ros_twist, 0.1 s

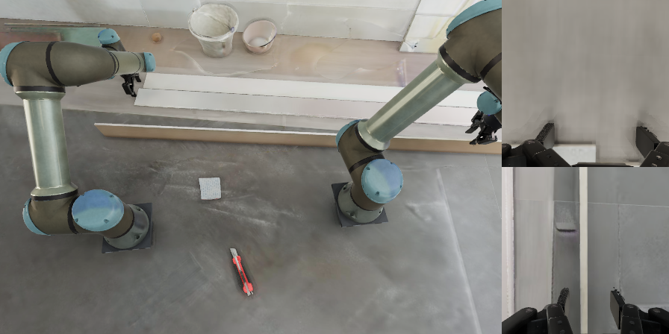R 214 -915 133, 0 0 -100, -99 17 0, 48. L 733 472 0, 0 0 -100, 98 -19 0, 88. Camera -281 -13 1122, 42 -3 -91, -10 -99 -2

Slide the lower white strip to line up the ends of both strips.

right_twist: {linear: {x: -0.002, y: -0.001, z: 0.011}, angular: {x: -0.03, y: -0.01, z: 0.00}}
right_gripper: {position: 0.048}
left_twist: {linear: {x: -0.011, y: -0.042, z: 0.002}, angular: {x: 0.00, y: 0.00, z: 0.00}}
left_gripper: {position: 0.088}
